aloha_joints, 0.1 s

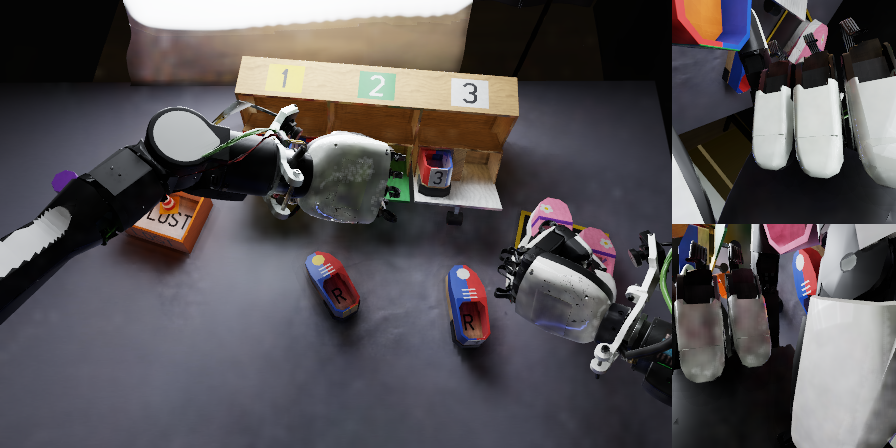R joints -61 -41 44 -19 43 -122, 415 -217 105, 47 -9 -88, -24 -97 -3, 38, tips 39 103 69, 43 40 74, 22 73 5, 37 71 -9, 48 71 -25. L joints 12 -69 77 109 -47 10, 485 49 140, -7 1 -100, -8 -100 0, 37, tips 44 -103 71, 44 -39 74, 22 -72 11, 34 -72 -3, 47 -70 -18. Camera 173 51 726, 40 1 -92, 2 -100 0
[0.211, -1.198, 1.346, 1.908, -0.814, 0.181, 0.40, 0.044, -0.103, 0.071, 0.044, -0.039, 0.074, 0.022, -0.072, 0.011, 0.034, -0.072, -0.003, 0.047, -0.070, -0.018, -1.059, -0.720, 0.765, -0.330, 0.748, -2.123, 0.41, 0.039, 0.103, 0.069, 0.043, 0.040, 0.074, 0.022, 0.073, 0.005, 0.037, 0.071, -0.009, 0.048, 0.071, -0.025]

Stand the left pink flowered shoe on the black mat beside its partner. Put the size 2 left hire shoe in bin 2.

[0.214, -1.208, 1.366, 1.890, -0.827, 0.194, 0.21, 0.044, -0.103, 0.071, 0.044, -0.039, 0.074, 0.022, -0.072, 0.011, 0.034, -0.072, -0.003, 0.047, -0.070, -0.018, -1.114, -0.780, 0.777, -0.201, 0.790, -2.271, 0.22, 0.039, 0.103, 0.069, 0.043, 0.040, 0.074, 0.022, 0.073, 0.005, 0.037, 0.071, -0.009, 0.048, 0.071, -0.025]
